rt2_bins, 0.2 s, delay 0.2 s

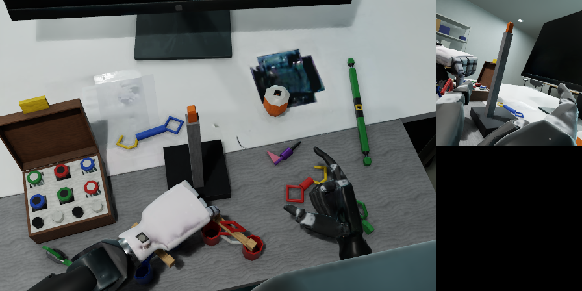R 396 -123 148, 49 79 37, 77 -59 24, 95, tips 3 63 175, 4 179 178, -7 91 119, -27 92 121, -46 95 119. L 386 40 85, 17 -47 -87, 28 -82 50, 0, tips 14 112 161, 16 139 166, 22 103 108, 41 105 108, 58 110 104. Camera 107 80 868, 47 -10 -88, -20 -98 0

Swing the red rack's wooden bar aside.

0 128 128 128 128 128 128 0 128 128 128 128 128 128 128 128 128 128 128 128 128 128 128 131 124 128 128 128 128 255 128 128 128 128 128 128 128 128 128 128 128 128 128 128 128
